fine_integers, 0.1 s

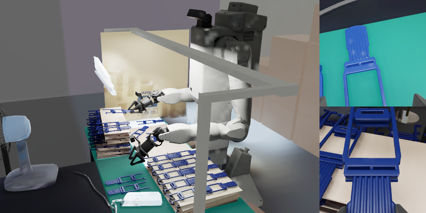R 483 -257 219, 94 12 -32, 14 -99 6, 38. L 600 202 110, 76 -6 -65, -16 -98 -9, 67. Camera 950 1645 960, -31 -89 -34, -94 33 0
48255,-25716,21875,-25085,-2321,-18122,3765,59990,20235,11032,-28232,2871,-13104,6746

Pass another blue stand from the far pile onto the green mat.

44537,-25369,21030,-23906,-3832,-19060,1196,58314,19814,12173,-27180,5200,-13912,7292
